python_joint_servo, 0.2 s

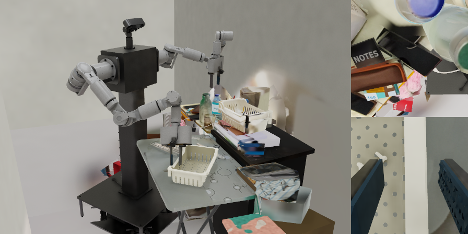R joints -42 92 57 -73 -7 112 100, 534 -292 65, 27 -41 -87, -95 -26 -17, 38. L joints -157 -53 131 -101 103 -126 127, 357 434 285, -1 -1 -100, 3 -100 1, 94. Camera 1381 -1537 856, -53 78 -34, 83 56 0
right.servo_j([-0.736, 1.607, 0.994, -1.268, -0.125, 1.950, 1.747])
right.gripper.move(0.038)
left.servo_j([-2.746, -0.919, 2.295, -1.767, 1.802, -2.197, 2.209])
left.gripper.move(0.094)

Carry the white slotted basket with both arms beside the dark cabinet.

right.servo_j([-0.741, 1.605, 0.994, -1.266, -0.125, 1.943, 1.748])
right.gripper.move(0.031)
